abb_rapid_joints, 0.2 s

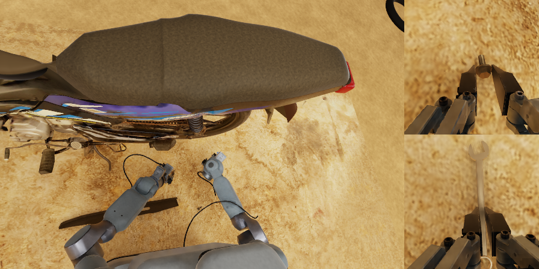R joints -52 67 7 69 84 -20 59, 461 -358 21, 25 -27 -93, -73 -68 1, 8. L joints 44 -80 28 -59 -37 22 5, 429 -143 23, 35 -60 -72, -64 -71 29, 18. Camera 156 205 1407, 32 -35 -88, -12 -94 33
T_ROB_R: MoveAbsJ [-52.3,67.3,7.1,69.1,83.6,-19.5,58.8], vmax, fine, tool0;
T_ROB_R: g_MoveTo 7.5;
T_ROB_L: MoveAbsJ [44.5,-80.3,27.8,-59.4,-36.8,21.7,4.9], vmax, fine, tool0;
T_ROB_L: g_MoveTo 18.1;

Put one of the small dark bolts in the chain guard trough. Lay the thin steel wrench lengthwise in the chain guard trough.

T_ROB_R: MoveAbsJ [-54.4,65.9,9.0,77.4,86.0,-21.2,64.9], vmax, fine, tool0;
T_ROB_R: g_MoveTo 0.0;
T_ROB_L: MoveAbsJ [46.5,-76.0,26.3,-69.9,-38.2,26.6,2.2], vmax, fine, tool0;
T_ROB_L: g_MoveTo 0.0;
